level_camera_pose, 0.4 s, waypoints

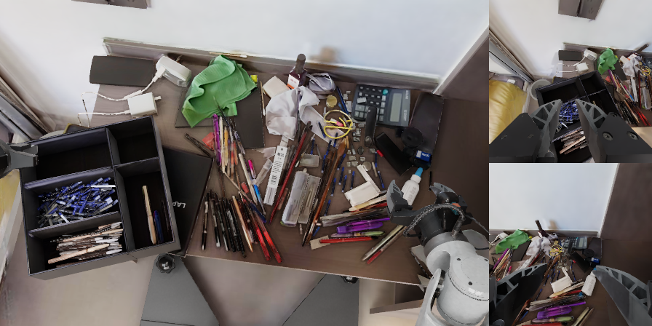R 334 937 264, -5 54 84, 100 10 0, 79. L -403 854 318, 16 85 50, 99 -11 -13, 23. Camera 1148, 0 95 32, 100 0 0
R584734316495554584600510500079 L399714329516585550599489487023

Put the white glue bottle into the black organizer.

R589753330511564576595516473079
